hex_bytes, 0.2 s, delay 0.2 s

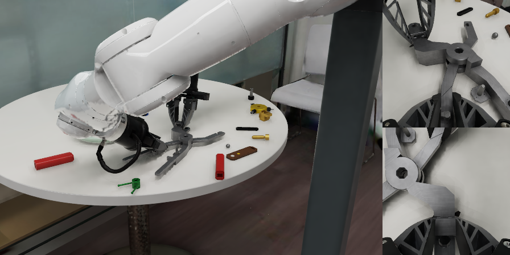R -30 435 1031, -10 97 -23, -90 1 44, 22. L -76 448 928, 59 58 56, 69 -1 -72, 12. Camera 465, 0 39 92, 100 0 0

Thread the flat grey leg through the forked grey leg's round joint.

800800800800800800AD67F58028057F37FC802C5C
